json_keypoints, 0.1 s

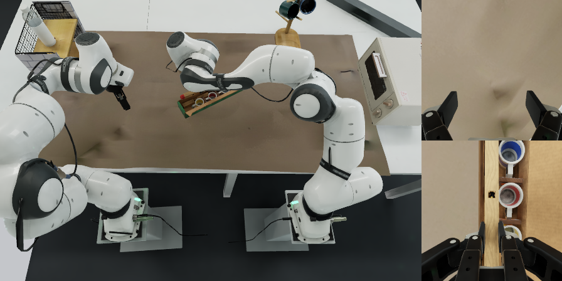R 488 77 91, 11 -21 -97, -85 -52 1, 18. L 374 389 163, 0 0 -100, -86 -50 0, 85. Camera -203 21 1079, 40 0 -92, 1 -100 0
{"right": {"points": [475.3, 102.1, 207.4, 504.8, 87.3, 90.4, 472.0, 67.4, 90.9]}, "left": {"points": [374.7, 389.5, 283.3, 329.1, 363.1, 163.4, 419.4, 415.9, 163.1]}}

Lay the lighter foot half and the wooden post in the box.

{"right": {"points": [476.7, 99.5, 197.8, 499.2, 80.6, 81.0, 481.7, 70.0, 81.1]}, "left": {"points": [374.7, 389.5, 283.1, 329.5, 363.2, 163.2, 419.5, 415.6, 163.0]}}
